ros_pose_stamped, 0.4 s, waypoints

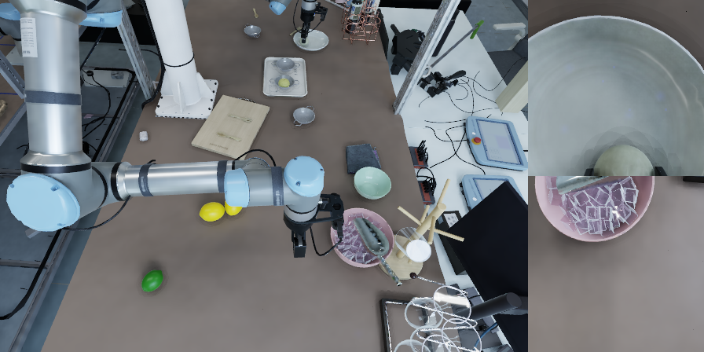R 489 -784 221, 4 2 -100, 7 -100 -2, 88. L 558 489 37, 0 0 -100, -24 -97 0, 52. Camera 413 -1129 1003, -3 57 -82, 100 6 1
right_pose: {position: {x: 0.4887, y: -0.7840, z: 0.2212}, orientation: {x: -0.999, y: -0.034, z: -0.020, w: 0.009}}
right_gripper: {position: 0.0876}
left_pose: {position: {x: 0.5576, y: 0.4891, z: 0.0373}, orientation: {x: 0.993, y: -0.119, z: 0.000, w: 0.000}}
left_gripper: {position: 0.0519}

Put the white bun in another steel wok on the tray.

left_pose: {position: {x: 0.5580, y: 0.4889, z: 0.0359}, orientation: {x: 0.993, y: -0.120, z: 0.000, w: 0.000}}
